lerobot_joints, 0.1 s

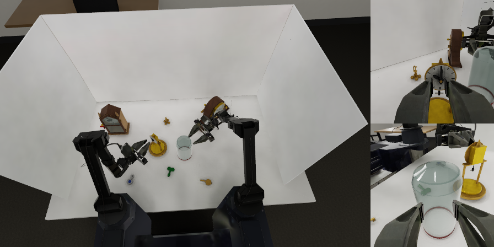R joints 5 43 6 61 94 -143, 338 -77 121, -50 83 -25, 86 51 -2, 41. L joints 4 30 66 47 -94 3, 323 166 146, 74 -67 -2, -67 -74 2, 15. Camera -163 -31 1092, 53 -1 -85, -6 -100 -2
{"right_j1.pos": 5.3, "right_j2.pos": 43.3, "right_j3.pos": 5.6, "right_j4.pos": 60.8, "right_j5.pos": 94.2, "right_j6.pos": -142.6, "right_grip.pos": 61, "left_j1.pos": 4.5, "left_j2.pos": 30.4, "left_j3.pos": 65.9, "left_j4.pos": 47.1, "left_j5.pos": -94.2, "left_j6.pos": 3.5, "left_grip.pos": 23}

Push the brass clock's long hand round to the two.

{"right_j1.pos": 5.3, "right_j2.pos": 43.3, "right_j3.pos": 5.6, "right_j4.pos": 60.8, "right_j5.pos": 94.2, "right_j6.pos": -142.6, "right_grip.pos": 60, "left_j1.pos": 0.8, "left_j2.pos": 29.1, "left_j3.pos": 65.4, "left_j4.pos": 43.7, "left_j5.pos": -93.0, "left_j6.pos": 2.3, "left_grip.pos": 22}
